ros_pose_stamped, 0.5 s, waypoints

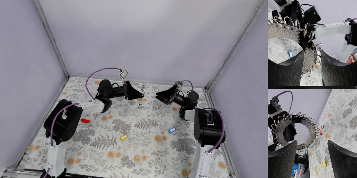R 481 -155 183, 43 90 8, 38 -10 -92, 66. L 410 -50 257, 20 -97 14, -70 -4 72, 34. Camera -87 -32 847, 67 4 -74, 9 -100 3
right_pose: {position: {x: 0.4810, y: -0.1550, z: 0.1825}, orientation: {x: -0.678, y: 0.019, z: -0.299, w: 0.671}}
right_gripper: {position: 0.0658}
left_pose: {position: {x: 0.4104, y: -0.0495, z: 0.2571}, orientation: {x: 0.629, y: -0.178, z: 0.352, w: 0.669}}
left_gripper: {position: 0.0339}

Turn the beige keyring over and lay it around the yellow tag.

right_pose: {position: {x: 0.4643, y: -0.2160, z: 0.2282}, orientation: {x: -0.672, y: 0.049, z: -0.363, w: 0.644}}
right_gripper: {position: 0.0659}
left_pose: {position: {x: 0.3693, y: -0.0348, z: 0.2231}, orientation: {x: 0.724, y: -0.247, z: 0.326, w: 0.556}}
left_gripper: {position: 0.0000}
